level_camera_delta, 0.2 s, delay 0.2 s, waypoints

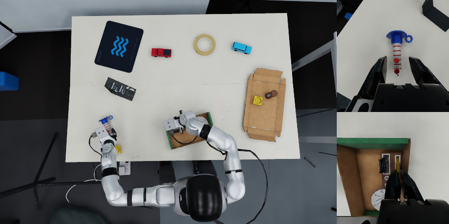R 41 1176 66, -26 96 -10, -29 3 96, 6. L -306 1168 29, -27 77 58, 91 0 42, 47. Camera 1222, 0 99 11, 100 0 0

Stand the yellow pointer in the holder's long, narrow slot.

R500500499500500500503 L501500500500500500501
